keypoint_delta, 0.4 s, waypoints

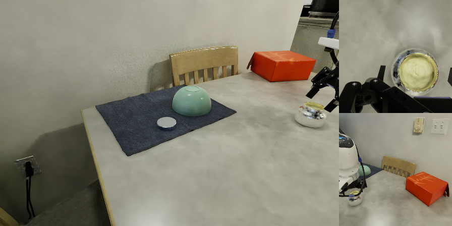R 465 286 538, -43 90 1, 4 1 100, 87. Camera 356, 0 51 86, 100 1 0

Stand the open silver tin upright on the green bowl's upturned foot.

R501512502501501505498498497
